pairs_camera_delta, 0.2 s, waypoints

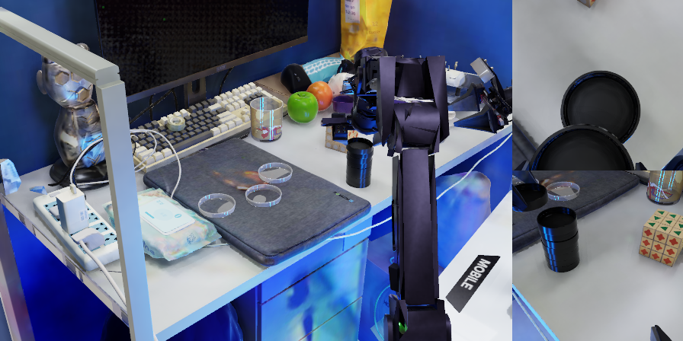R 423 -115 1352, -95 27 17, 2 -49 87, 72. L 211 -59 1294, 0 41 91, 100 1 -1, 52. Camera 725, 0 -86 -51

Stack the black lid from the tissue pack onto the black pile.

R: position x=+0 y=+0 z=+0 grip=+1 | L: position x=+3 y=-4 z=+6 rotation rx=+0.0 ry=+0.3 rz=+0.0 grip=-11
